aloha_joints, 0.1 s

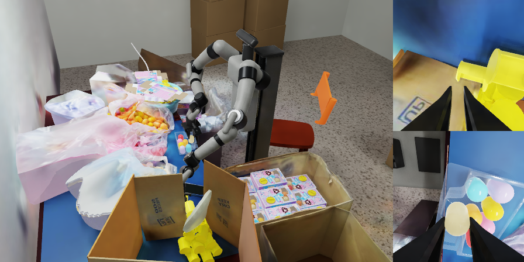R joints -35 40 -80 -127 -31 76 -61, 284 -60 86, -2 0 -100, 100 5 -2, 31. L joints -41 36 -56 -53 -49 28 -45, 542 466 74, 30 58 -75, -95 12 -29, 16. Camera 856 1552 1296, -29 -77 -56, -94 35 0
[-0.711, 0.631, -0.975, -0.922, -0.856, 0.484, -0.778, 0.18, -0.611, 0.705, -1.403, -2.220, -0.540, 1.322, -1.061, 0.35]

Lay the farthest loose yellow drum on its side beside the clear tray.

[-0.705, 0.606, -0.954, -0.867, -0.910, 0.438, -0.746, 0.18, -0.602, 0.707, -1.403, -2.216, -0.553, 1.304, -1.040, 0.28]
